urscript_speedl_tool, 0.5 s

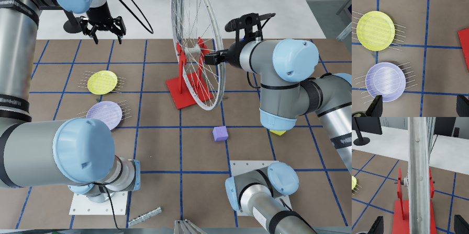R 144 450 472, -26 65 72, 94 0 34, 88. L -262 507 589, -4 100 2, 100 4 4, 87. Camera 942, 0 89 46, 100 0 0

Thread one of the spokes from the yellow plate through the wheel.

speedl(in_tool([-0.001, 0.001, 0.000, 0.00, 0.00, 0.00]), a=5) # right
rq_move(0) # right
speedl(in_tool([0.000, 0.000, 0.000, 0.00, 0.00, 0.00]), a=5) # left
rq_move(0) # left
